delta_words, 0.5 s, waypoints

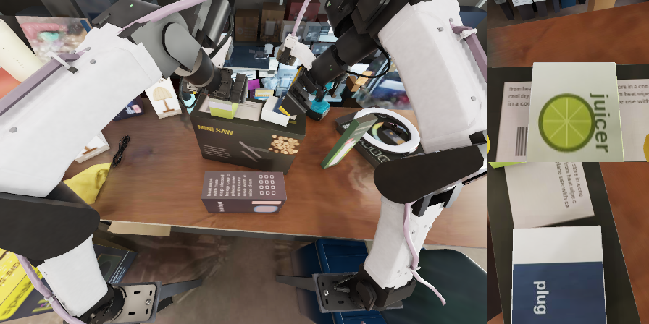R 124 271 382, -50 83 23, 41 -1 91, 94. L -56 269 400, 17 73 66, 97 0 -25, 94. Camera 562, 2 84 55, 100 -2 0

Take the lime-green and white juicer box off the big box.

R left 7 up 3 near 1 tipleft 1 L right 3 up 7 away 2 tipaway 1 ccw 1 tipright 1
